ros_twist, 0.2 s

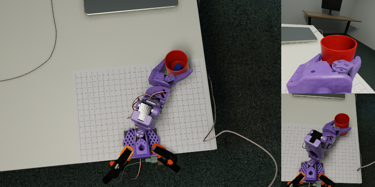R 204 -116 76, 86 -47 -21, -44 -88 17, 72. Camera -105 12 1219, 19 -2 -98, -10 -99 0

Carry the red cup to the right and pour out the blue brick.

twist: {linear: {x: -0.013, y: -0.017, z: -0.028}, angular: {x: -1.52, y: 0.84, z: 0.27}}
gripper: {position: 0.031}
